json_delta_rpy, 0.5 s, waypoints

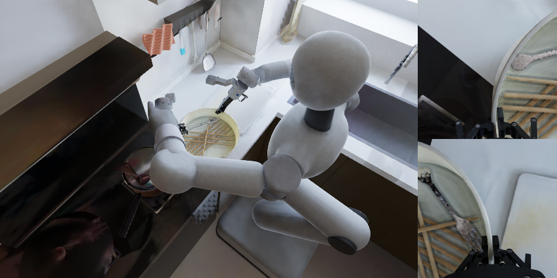R 435 -74 117, 37 30 -88, 36 -92 -16, 6. L 488 154 118, 5 -25 -97, -69 -71 14, 4. Camera -33 571 1105, 34 -42 -84, -77 -63 0

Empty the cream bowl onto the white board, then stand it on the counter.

{"right": {"position": {"x": 28.5, "y": -67.3, "z": 44.8}, "rotation": {"roll": -1.3, "pitch": -10.4, "yaw": 0.7}, "grip": 0.00}, "left": {"position": {"x": 23.7, "y": -64.0, "z": 49.1}, "rotation": {"roll": -1.3, "pitch": -9.8, "yaw": 0.6}, "grip": 0.00}}
